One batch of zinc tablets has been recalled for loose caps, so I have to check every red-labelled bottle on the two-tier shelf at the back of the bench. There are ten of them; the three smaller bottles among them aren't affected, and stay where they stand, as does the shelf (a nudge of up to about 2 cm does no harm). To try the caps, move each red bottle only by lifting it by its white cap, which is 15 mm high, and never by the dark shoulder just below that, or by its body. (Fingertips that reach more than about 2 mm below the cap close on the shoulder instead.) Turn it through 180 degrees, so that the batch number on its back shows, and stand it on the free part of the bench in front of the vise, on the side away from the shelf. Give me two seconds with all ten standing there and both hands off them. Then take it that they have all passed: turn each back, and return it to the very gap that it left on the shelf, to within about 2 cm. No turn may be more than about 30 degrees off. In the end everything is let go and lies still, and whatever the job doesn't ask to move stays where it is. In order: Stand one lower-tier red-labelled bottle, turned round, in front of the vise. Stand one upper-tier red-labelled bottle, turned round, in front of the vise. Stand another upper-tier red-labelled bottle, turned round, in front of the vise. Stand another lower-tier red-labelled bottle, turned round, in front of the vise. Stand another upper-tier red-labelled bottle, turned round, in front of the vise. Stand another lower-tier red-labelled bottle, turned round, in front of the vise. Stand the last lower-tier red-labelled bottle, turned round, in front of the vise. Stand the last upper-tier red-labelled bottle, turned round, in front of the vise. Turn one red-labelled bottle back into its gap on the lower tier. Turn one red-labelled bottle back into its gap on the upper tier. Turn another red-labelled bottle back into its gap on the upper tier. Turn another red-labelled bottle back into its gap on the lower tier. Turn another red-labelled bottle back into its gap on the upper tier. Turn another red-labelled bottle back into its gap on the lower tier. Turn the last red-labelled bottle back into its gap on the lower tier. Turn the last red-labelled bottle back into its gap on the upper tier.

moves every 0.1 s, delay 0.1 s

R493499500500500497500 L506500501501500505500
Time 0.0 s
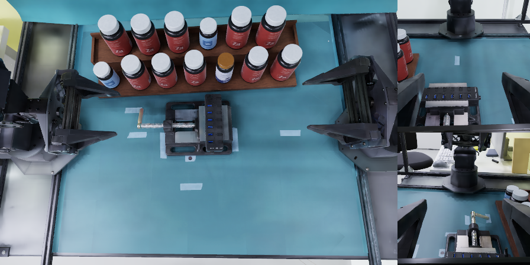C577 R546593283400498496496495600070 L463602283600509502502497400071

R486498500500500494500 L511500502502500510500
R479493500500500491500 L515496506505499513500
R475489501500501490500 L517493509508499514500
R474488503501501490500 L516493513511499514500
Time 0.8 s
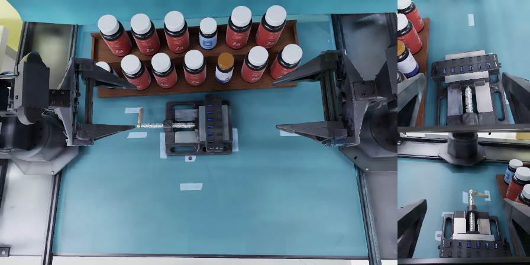C577 R531594284403525498496493600070 L471605289590542507499518402071

R475491507500502490500 L508491521513500511500
R475492508500501491500 L506491521514502510500
R475492509500502491500 L505492522514502511500
R476492510500503491500 L504492523513502511500
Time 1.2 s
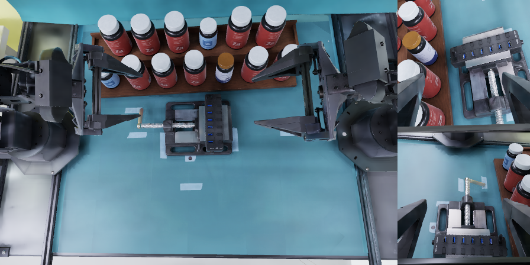C577 R523595286408539500497493600070 L473606295583555512492533406071

R477493510501502491500 L503493523514503511500
R477494511501502491500 L502492524514504510500
R477494513501503491500 L501492524513505511500
R478495514501503491500 L500492525513505511500
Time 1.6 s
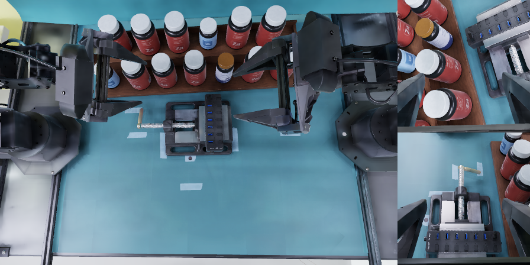C577 R515597290415553503498492600070 L473606302574565517479546414071

R479495514500503491500 L499492524512505511500
R480495515500502491500 L497493524512506511500
R481496516501502491500 L497493524511506511500
R482496517501503491500 L495493526511506511500
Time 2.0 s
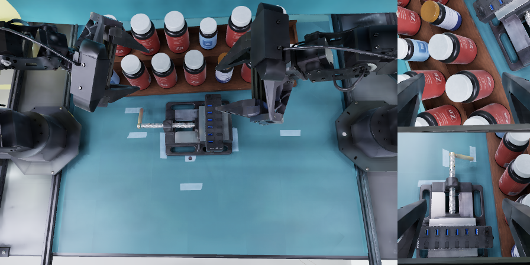C577 R508601295424565505500491600070 L472607310564574520464553423071

R483496516500503491500 L495493525511507511500
R484495518500502492500 L494493525510508511500
R485495519501502492500 L493493525509508511500
R486494519500502492500 L491493525508509512500
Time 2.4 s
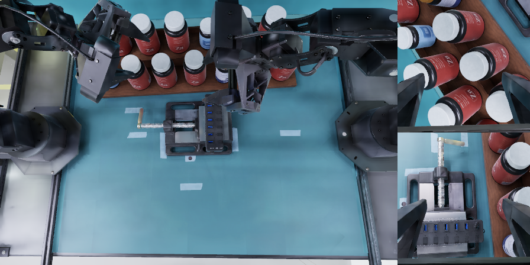C577 R502605301435576507501491600070 L470608318554581523447554435071

R487494519500502491500 L491494524507509511500
R488494519500502491500 L490495525507509511500
R489494519500503492500 L489494524506510511500
R491495520500502492500 L488494524506511512500
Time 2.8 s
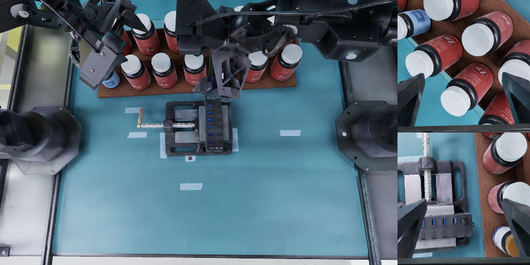C577 R498608307448585508503492600070 L466610325542588523430548448071

R492495520500502492500 L487494524505511511500
R494496521499502492500 L486496523504511511500
R494496521499502492500 L485497523503511511500
R495497520499502492500 L484496522502512511500
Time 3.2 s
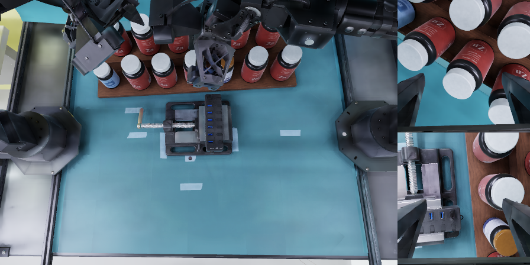C577 R495613314461592508504493600070 L462611333531593521415537462071

R496497519499502492500 L484496521501512511500
R498497518499502493500 L483497521501512510500
R499498519499502492500 L482498520500513510500
R500499518499501492500 L481498519499513510500
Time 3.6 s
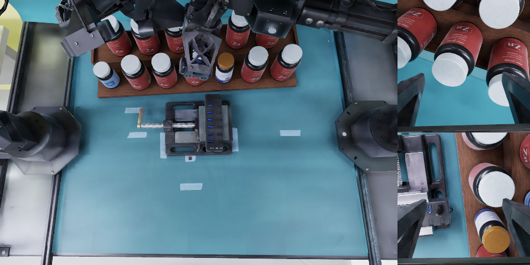C577 R494619320475597506505495600070 L456613339519597516405523478071

R501499518499501493500 L481499519498513510500
R502500518498501493500 L480500518497514509500
R502500517498502493500 L480500517496514508500
R502494512499501497500 L486497512498508505500
